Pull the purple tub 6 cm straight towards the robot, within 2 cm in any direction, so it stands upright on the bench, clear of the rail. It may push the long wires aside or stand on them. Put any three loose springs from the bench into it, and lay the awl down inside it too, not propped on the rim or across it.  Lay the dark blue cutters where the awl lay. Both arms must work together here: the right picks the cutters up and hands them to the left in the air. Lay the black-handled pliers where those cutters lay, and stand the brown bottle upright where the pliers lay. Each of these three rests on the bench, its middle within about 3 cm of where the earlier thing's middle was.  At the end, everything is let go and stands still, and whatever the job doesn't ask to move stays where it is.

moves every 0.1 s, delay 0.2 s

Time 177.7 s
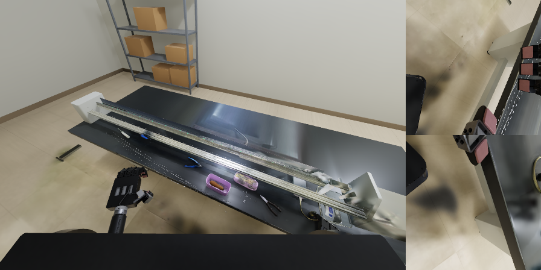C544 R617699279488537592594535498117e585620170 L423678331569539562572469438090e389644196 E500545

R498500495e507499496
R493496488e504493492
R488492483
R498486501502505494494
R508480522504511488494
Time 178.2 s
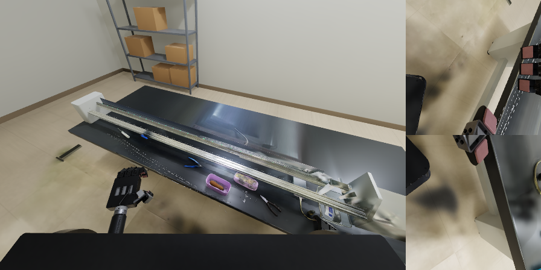C544 R615698276486537592594535500117e587619169 L423678331569539562572469438090e389644196 E500545

R512483528506513487487
R513488527506513487486
R515491526505512487489
R516493524505512487487e499533546
R517495522506512486487e505533550
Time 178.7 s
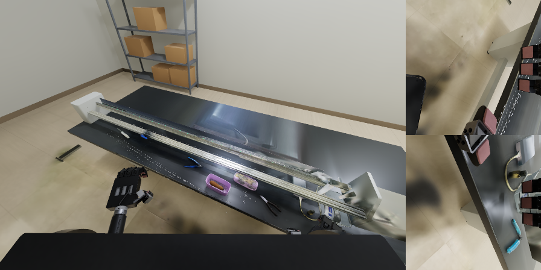C544 R621689287516529595597511480083e577629186 L423678331569539562573469438090e389644196 E500545

R517495523506512486486
R520496520505513487489
R521496519506513487486
R523497518506512486482
R524499518505512486480
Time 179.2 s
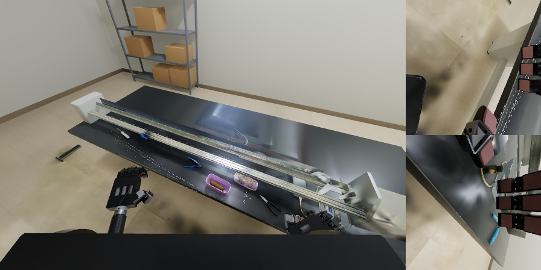C544 R631687296542513590591491459056e578642211 L423678331569539562572469438090e389644196 E500545

R514500511503507492500
R504499506
hold
hold
hold
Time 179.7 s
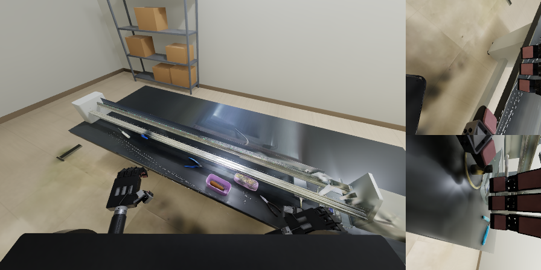C544 R638686301554500584583481447037e583647229 L423678331569539562573469438090e389644196 E500545

hold
R479500498495491507507
R458500497491482513507
R452499491491480515514
R455500490491480515513
R459499488491479514517
R464499487490480514513
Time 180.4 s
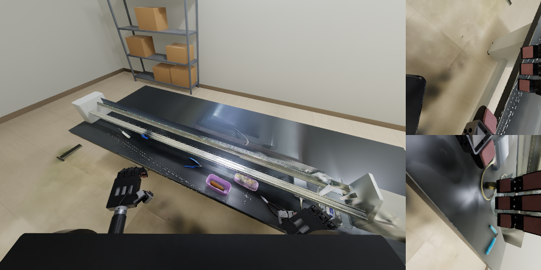C544 R622686300529519594596493472056e577640206 L423678331569539562572469438090e389644196 E500545

R469499485490480514517e523473442
R471499483491479515513e533474446
R476501481491479514517
R480502480490480514513
R487506480490480514524
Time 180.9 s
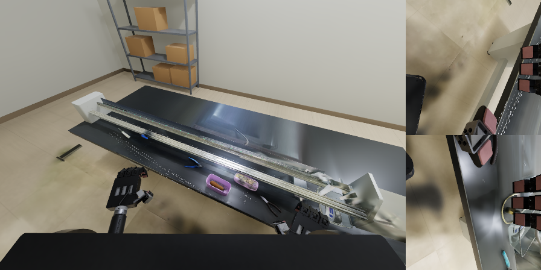C544 R602687293478539589596523514093e587625174 L423678331569539562572469438090e389644196 E500545

R492510480490479514520
R504502500487490511507
R514494520483502508500
R513494518491504505500
R510499509499502502500
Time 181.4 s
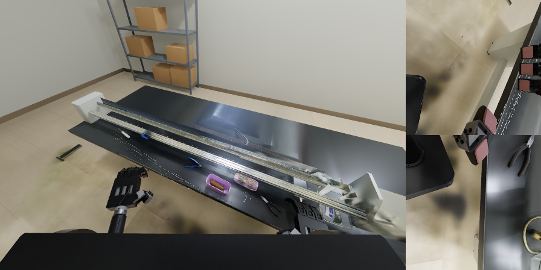C544 R600689290449550569583550525117e602616162 L423678331569539562573469438090e389644196 E500545

R511502500
R514500496
R515500494
R514500493
R507492494494500503500
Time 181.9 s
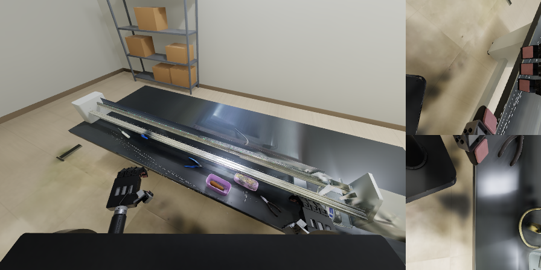C544 R607689291449550570583551524117e592616165 L423678331569539562572469438090e389644196 E500545

R501484495487500506500
R499486495492502505500e432486517
R498493494498503503500
R496499492
R497500492
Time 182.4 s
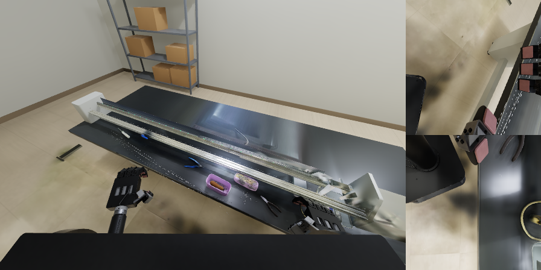C544 R608684288446555564579558517117e578612167 L423678331569539562573469438090e389644196 E500545

R497505498503499498500
R497509504507500496500
R487509508507499496500
R478508510506498497500
R479505506506499497500e507505501
